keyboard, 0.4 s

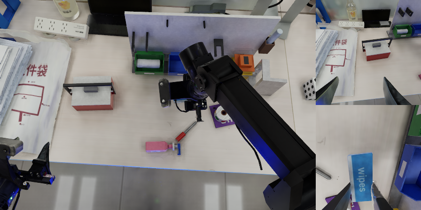R 102 687 258, -9 98 18, -8 -18 98, 32. L -277 552 89, 13 50 86, 99 -1 -15, 68. Camera 759, 1 95 31, 100 -1 0

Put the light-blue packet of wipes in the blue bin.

R> a10 r54 w38 i29 q8 l17 x11 L> x1
